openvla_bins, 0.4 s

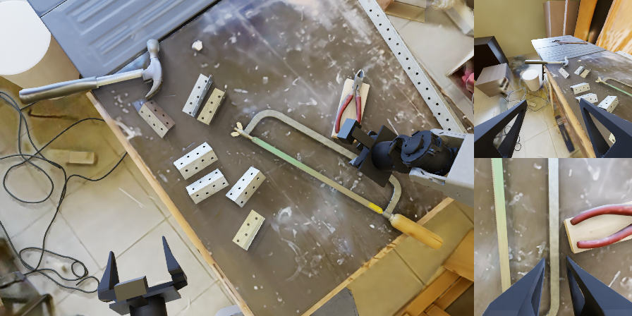R 258 -3 912, -30 0 95, 51 -85 16, 35. L -168 159 734, -26 -83 49, 96 -26 8, 89. Camera 914, 0 -18 -98

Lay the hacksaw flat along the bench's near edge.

128 128 130 128 128 128 98 128 128 128 128 128 128 253
